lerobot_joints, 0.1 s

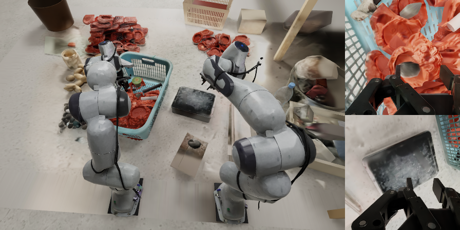R joints -22 -14 32 -124 27 123 33, 528 -136 354, 18 28 -94, 57 75 33, 37. L joints -7 20 20 -101 -11 113 -129, 602 404 205, -10 -8 -99, -56 -82 12, 64. Camera -199 13 1167, 53 4 -85, 6 -100 -1
{"right_j1.pos": -22.1, "right_j2.pos": -14.0, "right_j3.pos": 32.1, "right_j4.pos": -124.0, "right_j5.pos": 26.8, "right_j6.pos": 123.3, "right_j7.pos": 33.4, "right_grip.pos": 42, "left_j1.pos": -6.5, "left_j2.pos": 20.5, "left_j3.pos": 19.7, "left_j4.pos": -101.4, "left_j5.pos": -11.2, "left_j6.pos": 113.3, "left_j7.pos": -129.1, "left_grip.pos": 72}

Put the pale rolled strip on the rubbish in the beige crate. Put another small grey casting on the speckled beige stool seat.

{"right_j1.pos": -23.6, "right_j2.pos": -10.0, "right_j3.pos": 43.3, "right_j4.pos": -120.3, "right_j5.pos": 13.7, "right_j6.pos": 127.7, "right_j7.pos": 62.2, "right_grip.pos": 42, "left_j1.pos": -8.7, "left_j2.pos": 15.7, "left_j3.pos": 22.9, "left_j4.pos": -108.7, "left_j5.pos": -8.9, "left_j6.pos": 120.4, "left_j7.pos": -141.0, "left_grip.pos": 73}
